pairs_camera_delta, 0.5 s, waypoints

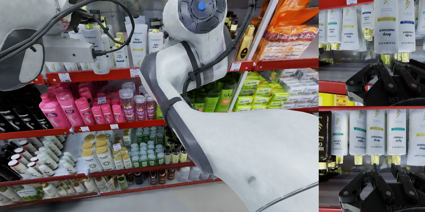R 35 -270 542, -6 -38 92, -100 5 -5, 40. L -206 -253 475, 6 -38 92, -100 -5 5, 21. Camera 982, 0 -74 -67

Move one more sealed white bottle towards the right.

R: position x=+16 y=-20 z=+43 rotation rx=-0.8 ry=+3.4 rz=+3.6 grip=-1 | L: grip=-21
